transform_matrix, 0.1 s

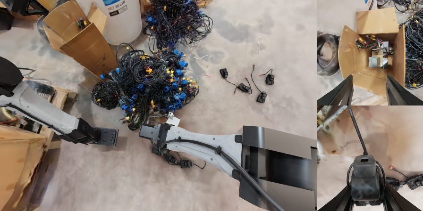R 37 -15 135, 0 0 -100, -32 -95 0, 41. L 435 472 465, 52 -10 -85, -61 -74 -29, 50. Camera 49 -2 738, 23 7 -97, 10 -99 -4
right matrix: 0.948 -0.317 0.003 0.037 -0.317 -0.948 -0.004 -0.015 0.004 0.003 -1.000 0.135; gripper: 0.041
left matrix: 0.595 -0.611 0.522 0.435 -0.669 -0.737 -0.101 0.472 0.446 -0.289 -0.847 0.465; gripper: 0.050

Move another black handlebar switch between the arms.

right matrix: 0.966 -0.258 0.000 0.015 -0.258 -0.966 -0.009 0.016 0.002 0.009 -1.000 0.121; gripper: 0.000
